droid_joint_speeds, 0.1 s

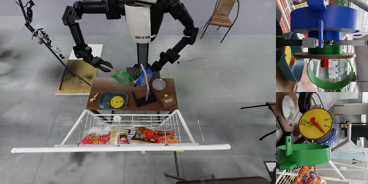R joints 80 -92 -30 -96 -68 -50 40, 369 -283 241, 45 88 -14, 89 -45 4, 30. L joints -1 48 -49 -111 30 -17 2, 391 22 169, 68 -73 -5, -73 -68 0, 11. Camera 955 -73 953, -46 1 -89, 3 100 0

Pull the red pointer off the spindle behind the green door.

[0.21, 0.20, 0.28, -0.75, 1.16, -0.16, -1.59, 0.61, 0.00, 0.00, 0.00, 0.00, 0.00, 0.00, 0.00, 1.00]
